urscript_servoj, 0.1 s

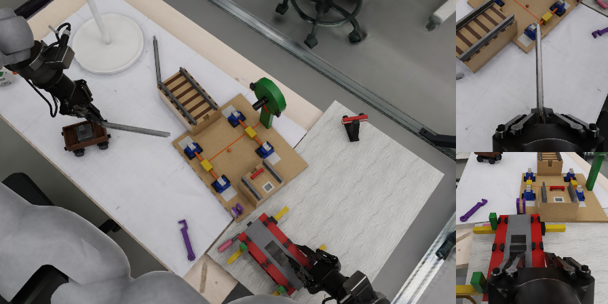R joints -72 62 14 118 -14 -27 -67, 294 13 53, 11 76 -64, 99 -15 0, 30. L joints 50 23 30 -88 -53 -13 55, 232 554 117, 11 -37 -92, -85 -51 10, 6. Camera 91 35 1016, 29 24 -93, 64 -77 0
servoj([-1.2550, 1.0871, 0.2468, 2.0677, -0.2446, -0.4713, -1.1662]) # right
rq_move(169) # right
servoj([0.8764, 0.4091, 0.5206, -1.5428, -0.9230, -0.2336, 0.9624]) # left
rq_move(238) # left

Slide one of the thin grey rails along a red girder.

rq_move(200) # right
servoj([1.0191, 0.3377, 0.2972, -1.6464, -0.8012, -0.1690, 0.9571]) # left
rq_move(255) # left
